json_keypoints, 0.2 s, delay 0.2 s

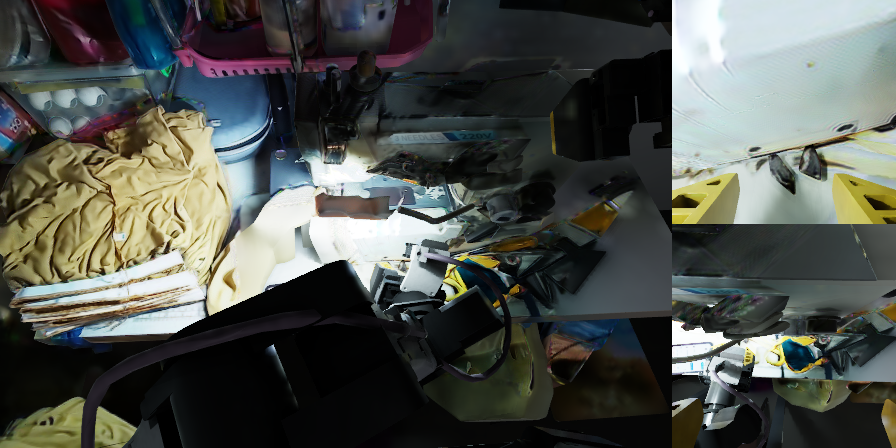R 272 -269 400, 48 1 -88, 3 -100 0, 94. L 294 -139 51, 84 -4 -55, -17 -97 -18, 47. Camera 57 2 639, 49 -6 -87, -7 -100 3
{"right": {"points": [214.4, -270.5, 504.9, 270.7, -212.4, 399.5, 273.9, -326.2, 400.0]}, "left": {"points": [193.7, -133.8, 116.6, 288.6, -171.1, 45.1, 299.7, -106.6, 57.1]}}

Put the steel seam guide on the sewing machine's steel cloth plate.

{"right": {"points": [214.4, -270.5, 505.0, 270.8, -212.3, 399.7, 273.9, -326.3, 400.1]}, "left": {"points": [191.8, -161.9, 98.6, 297.4, -184.9, 36.5, 296.9, -118.2, 47.9]}}
